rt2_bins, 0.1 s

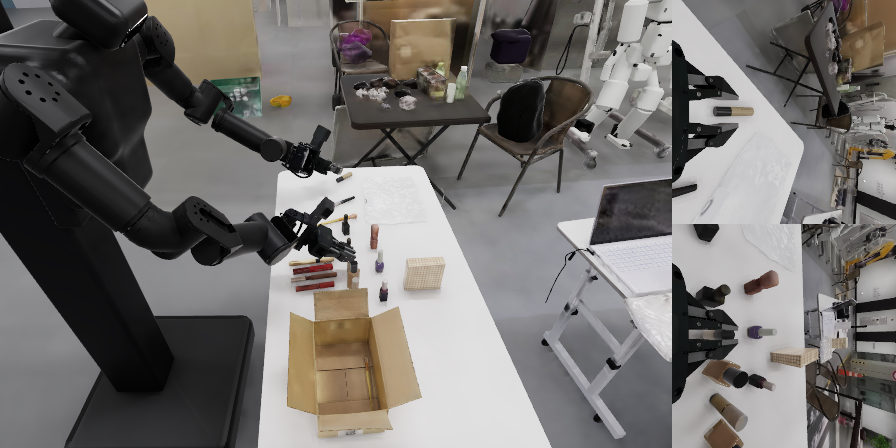R 534 10 69, 84 -1 -54, -1 -100 1, 12. L 498 476 69, 62 55 -56, 67 -74 0, 33. Camera 492 -793 860, 0 77 -64, 100 -1 0

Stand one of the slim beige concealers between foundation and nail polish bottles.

0 128 128 126 128 128 128 255 128 128 128 128 128 128 176
